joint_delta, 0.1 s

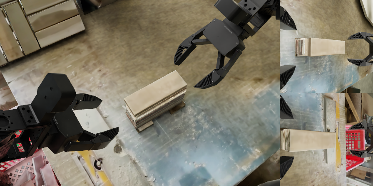R joints 62 -101 -54 -111 -54 5 62, 388 -204 122, -6 76 -65, 100 7 0, 72. L joints -95 59 -92 -126 72 36 -25, 380 7 126, 4 -76 -65, -100 -6 0, 71. Camera 158 46 670, 40 -21 -89, -47 -88 0

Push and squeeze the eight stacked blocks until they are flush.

R496530501557517461562501 L500500500500500500500501
